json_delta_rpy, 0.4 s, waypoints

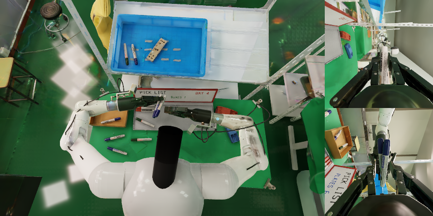R 346 -19 325, 17 99 0, 0 0 100, 34. L 407 8 326, 15 -99 0, 0 0 100, 18. Camera 32 10 1247, 33 -1 -94, 1 -100 1

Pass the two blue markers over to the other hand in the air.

{"right": {"rotation": {"roll": 0.0, "pitch": -0.1, "yaw": 0.0}, "grip": 0.34}, "left": {"position": {"x": -6.9, "y": -5.6, "z": -1.5}, "rotation": {"roll": 0.0, "pitch": -0.1, "yaw": 0.1}, "grip": 0.04}}
